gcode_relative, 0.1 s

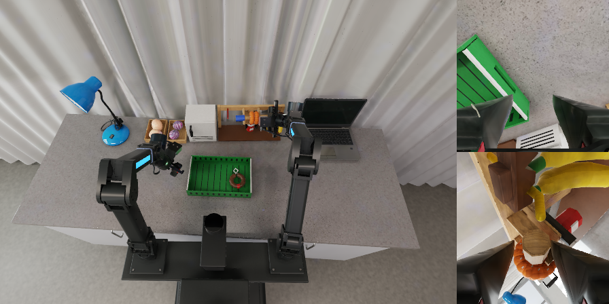R 599 -213 177, 60 60 -53, -66 -1 -75, 44. L 352 212 119, 22 -13 -97, 51 86 0, 49. Camera -133 -39 1094, 50 0 -86, 0 -100 0

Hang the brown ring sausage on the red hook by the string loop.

T1 G91 G1 X0.1 Y0.2 Z0.4 A0.0 B0.0 C0.0 S45.6
T2 G91 G1 X0.0 Y0.0 Z0.0 A0.0 B0.0 C0.0 S50.0
